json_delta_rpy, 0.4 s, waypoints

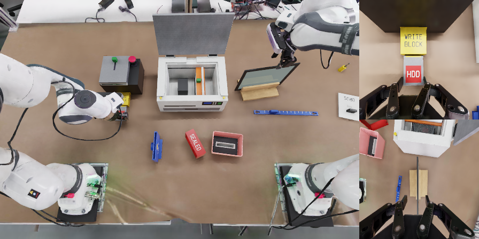R 490 -382 244, -3 -1 -100, 99 14 -3, 55. L 307 375 19, 14 0 -99, -3 -100 0, 56. Camera -14 35 938, 32 2 -95, 0 -100 -2

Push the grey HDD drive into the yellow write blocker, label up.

{"right": {"position": {"x": 0.0, "y": 0.1, "z": 0.0}, "grip": 0.65}, "left": {"position": {"x": 5.1, "y": -0.6, "z": -0.2}, "rotation": {"roll": -0.1, "pitch": 0.0, "yaw": 0.1}, "grip": 0.18}}
